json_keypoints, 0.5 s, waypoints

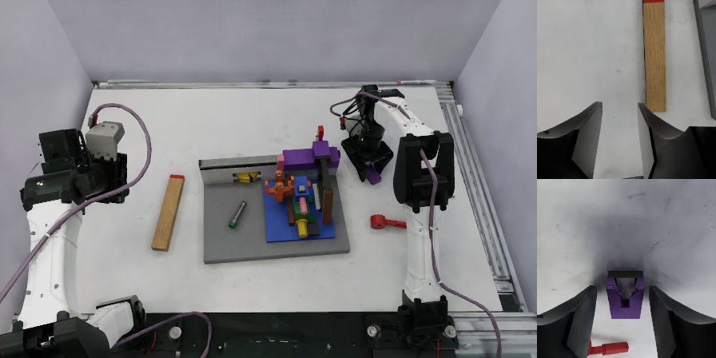R 422 -272 13, -2 0 -100, 44 -90 -1, 50. L 269 338 202, 64 -10 -76, -16 -99 -1, 35. Camera -168 9 954, 52 0 -86, -1 -100 0
{"right": {"points": [425.0, -271.8, 132.8, 406.9, -240.9, 13.0, 437.8, -303.5, 12.6]}, "left": {"points": [191.8, 349.9, 293.4, 264.2, 311.2, 201.7, 273.1, 365.3, 202.3]}}

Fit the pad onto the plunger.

{"right": {"points": [425.1, -272.7, 135.8, 409.8, -242.8, 16.0, 439.0, -301.7, 15.6]}, "left": {"points": [191.9, 349.8, 293.6, 264.3, 311.1, 201.9, 273.2, 365.4, 202.5]}}
